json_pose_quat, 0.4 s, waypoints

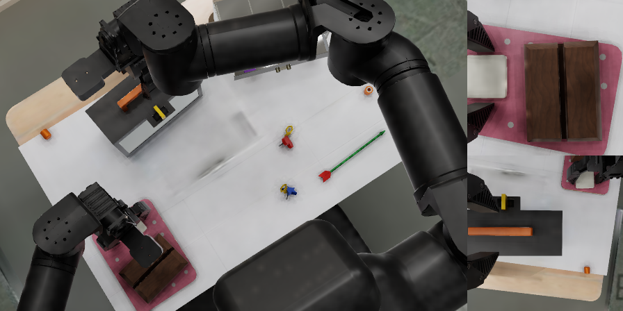R 510 -1 247, -1 11 -99, 99 15 0, 55. L 317 184 11, 0 0 -100, -19 98 0, 69. Camera 145 22 1338, 14 -9 -99, -54 -84 0
{"right": {"position": [0.510, -0.001, 0.247], "rotation": [0.039, -0.653, -0.756, -0.036], "gripper": 0.055}, "left": {"position": [0.317, 0.184, 0.011], "rotation": [0.000, 0.093, -0.996, 0.002], "gripper": 0.069}}

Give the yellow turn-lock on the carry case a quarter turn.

{"right": {"position": [0.473, -0.005, 0.244], "rotation": [0.022, -0.655, -0.755, -0.018], "gripper": 0.044}, "left": {"position": [0.317, 0.183, 0.014], "rotation": [0.001, 0.093, -0.996, 0.002], "gripper": 0.068}}
